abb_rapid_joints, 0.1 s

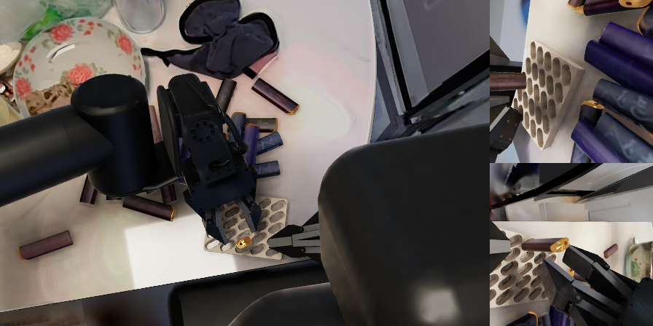R joints 22 -33 41 -121 15 17 35, 139 45 30, 8 82 -56, 100 -9 1, 0. L joints 127 129 87 -114 173 15 77, 168 107 68, -56 -14 -82, 24 -97 0, 33. Camera 69 109 874, 22 -3 -97, -15 -99 0
T_ROB_R: MoveAbsJ [22.3,-33.5,41.0,-121.2,14.8,17.0,35.5], vmax, fine, tool0;
T_ROB_R: g_MoveTo 0.0;
T_ROB_L: MoveAbsJ [127.0,129.1,87.4,-113.8,172.6,14.7,77.4], vmax, fine, tool0;
T_ROB_L: g_MoveTo 33.2;

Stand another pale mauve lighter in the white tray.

T_ROB_R: MoveAbsJ [22.4,-33.4,41.0,-120.8,15.1,17.9,35.4], vmax, fine, tool0;
T_ROB_L: MoveAbsJ [125.0,128.7,86.7,-117.7,165.6,15.0,79.1], vmax, fine, tool0;
T_ROB_L: g_MoveTo 34.4;
